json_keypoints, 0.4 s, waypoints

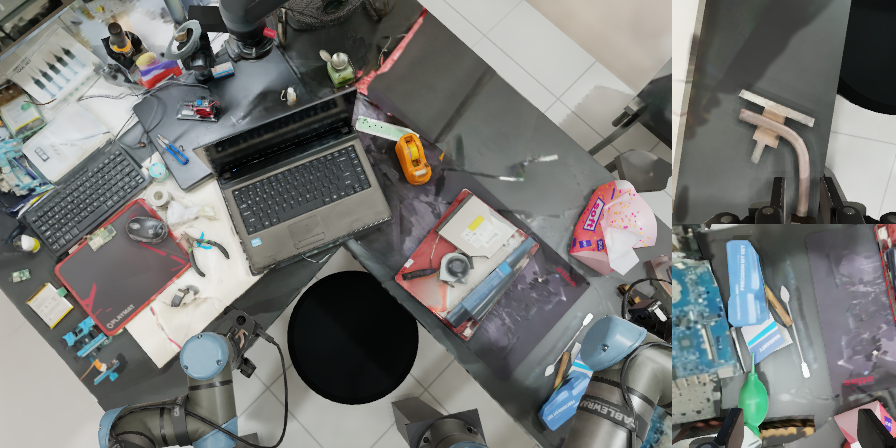R 170 -619 274, 0 0 -100, 93 37 0, 76. L 304 136 14, 0 0 -100, -71 -70 0, 26. Camera 277 -89 1241, 21 -5 -98, -21 -98 0
{"right": {"points": [170.4, -619.3, 394.1, 126.0, -637.2, 274.0, 215.0, -601.4, 274.1]}, "left": {"points": [304.1, 135.7, 133.5, 287.8, 119.6, 13.5, 320.4, 151.8, 13.6]}}

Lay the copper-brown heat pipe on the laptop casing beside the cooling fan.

{"right": {"points": [170.6, -618.9, 394.1, 126.2, -636.9, 274.1, 214.6, -601.1, 274.0]}, "left": {"points": [303.4, 135.7, 129.0, 287.0, 119.6, 9.0, 319.7, 151.9, 9.0]}}
